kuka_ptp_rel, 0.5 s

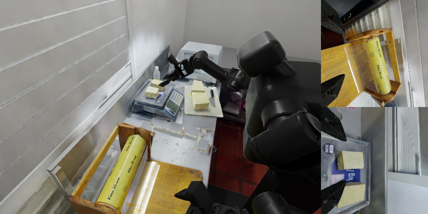R joints -13 -40 -14 -103 -40 66 5, 573 -464 239, 77 2 -64, 2 -100 -1, 95. L joints 57 8 49 -160 26 47 -33, 269 343 259, 79 -19 -59, -25 -97 -2, 95. Camera 199 601 888, 26 -75 -61, -94 -33 1

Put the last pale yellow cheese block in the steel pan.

R: PTP_REL {A1 12.24, A2 0.61, A3 -12.62, A4 -12.40, A5 -4.15, A6 5.01, A7 0.26}
R: GRIP(94.2)
